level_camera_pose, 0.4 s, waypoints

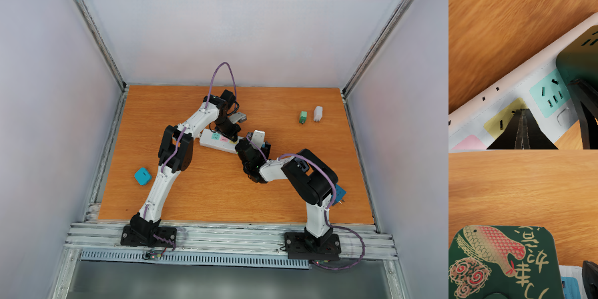R 141 942 535, 20 43 88, 98 -2 -21, 84. L 52 957 560, 44 89 -13, 63 -40 -66, 0. Camera 999, 0 88 47, 100 -1 0
R535735384520543588598498479084 L513739390544589487563460434000

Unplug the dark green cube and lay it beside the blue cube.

R532734384521542588598499478071 L509746388536592484567463436000
